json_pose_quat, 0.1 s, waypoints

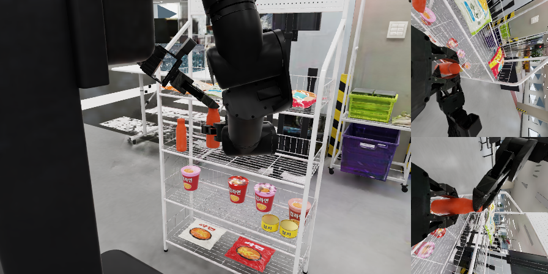R 375 -21 -46, 60 77 -21, 79 -62 0, 43. L 374 -32 34, 57 -56 -60, -70 -71 0, 31. Camera -474 -554 278, 78 52 -34, 55 -83 0
{"right": {"position": [0.375, -0.021, -0.046], "rotation": [0.276, -0.699, -0.339, -0.565], "gripper": 0.043}, "left": {"position": [0.374, -0.032, 0.034], "rotation": [0.169, 0.827, -0.340, 0.414], "gripper": 0.031}}

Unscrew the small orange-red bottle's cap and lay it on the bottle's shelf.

{"right": {"position": [0.376, -0.021, -0.046], "rotation": [0.276, -0.698, -0.338, -0.568], "gripper": 0.000}, "left": {"position": [0.372, -0.033, 0.034], "rotation": [0.122, 0.861, -0.238, 0.432], "gripper": 0.000}}
